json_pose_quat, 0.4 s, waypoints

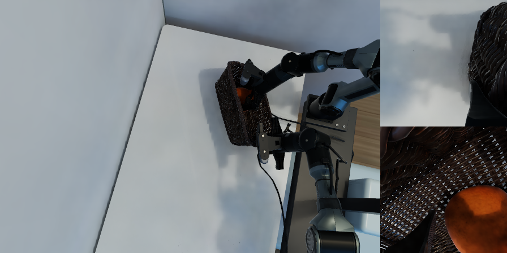R 275 -266 77, 48 33 -81, -4 -92 -39, 99. L 185 -113 101, 44 0 -90, 33 -93 17, 13. Camera 368 105 1066, 6 -22 -97, -97 -25 -1
{"right": {"position": [0.275, -0.266, 0.077], "rotation": [0.190, -0.949, 0.070, -0.240], "gripper": 0.099}, "left": {"position": [0.185, -0.113, 0.101], "rotation": [0.044, 0.957, 0.185, 0.220], "gripper": 0.013}}

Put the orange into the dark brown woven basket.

{"right": {"position": [0.230, -0.291, 0.151], "gripper": 0.100}, "left": {"position": [0.189, -0.113, 0.102], "rotation": [0.046, 0.958, 0.191, 0.209], "gripper": 0.000}}
